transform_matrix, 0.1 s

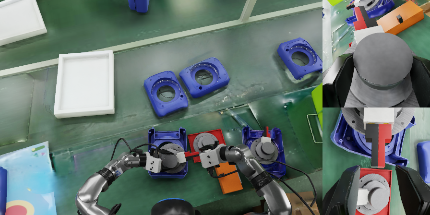R 281 -132 214, 20 59 -78, 90 20 38, 35. L 272 -10 186, 1 -92 -38, -88 17 -44, 52. Camera 47 34 1167, 42 -2 -91, -6 -100 0
right matrix: -0.380 0.903 0.203 0.281 0.782 0.196 0.592 -0.132 0.494 0.383 -0.780 0.214; gripper: 0.035
left matrix: -0.476 -0.880 0.012 0.272 -0.343 0.173 -0.923 -0.010 0.810 -0.443 -0.384 0.186; gripper: 0.052

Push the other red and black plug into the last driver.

right matrix: -0.385 0.900 0.202 0.279 0.774 0.197 0.601 -0.160 0.502 0.388 -0.773 0.227
left matrix: -0.476 -0.880 0.012 0.272 -0.343 0.173 -0.923 -0.010 0.810 -0.443 -0.384 0.187; gripper: 0.011
